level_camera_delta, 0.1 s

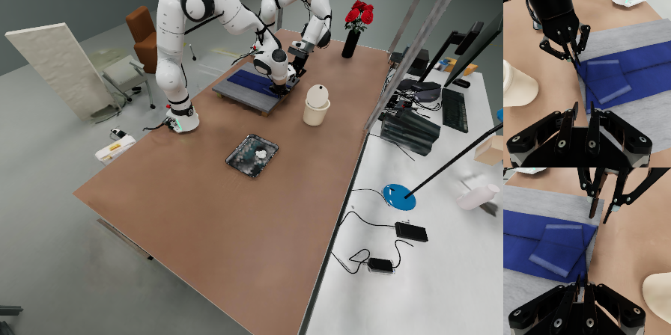R 168 764 1132, 15 89 42, 94 0 -33, 12. L 251 724 1247, -35 89 -30, -67 -1 74, 30. Camera 862, -1 81 59, 100 2 0

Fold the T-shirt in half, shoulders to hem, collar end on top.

R500500500500500500488 L501502502500500499501
